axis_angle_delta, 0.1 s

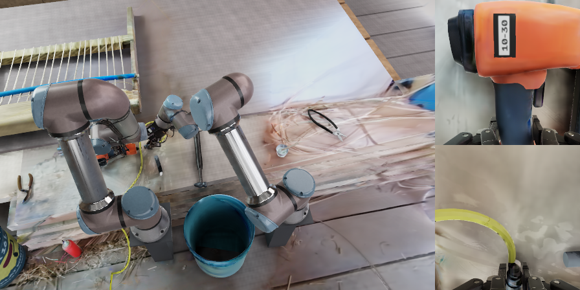R 429 288 20, -9 49 -87, -99 -16 1, 21. L 409 422 23, 2 -10 -99, 99 16 1, 44. Camera -491 78 1363, 55 -7 -83, -13 -99 0

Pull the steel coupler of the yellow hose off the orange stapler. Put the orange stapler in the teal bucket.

right position: 0.2 -0.5 0.2; rotation: 0.61 -0.69 -0.40 0.1; gripper: 0.0
left position: 0.0 0.0 0.0; gripper: 0.4
